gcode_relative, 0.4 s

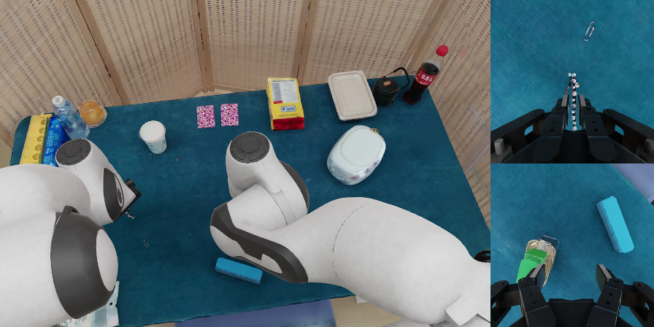R 340 -18 176, 0 -1 -100, -67 74 -1, 62. L 416 327 83, 2 -1 -100, -72 69 -2, 11. Camera 10 15 1072, 46 -3 -89, -8 -100 -1

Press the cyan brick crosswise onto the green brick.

T1 G91 G1 X-40.5 Y18.7 Z-10.3 A0.0 B0.0 C10.3 S61.8
T2 G91 G1 X0.0 Y0.0 Z0.0 A0.0 B0.0 C0.0 S0.4
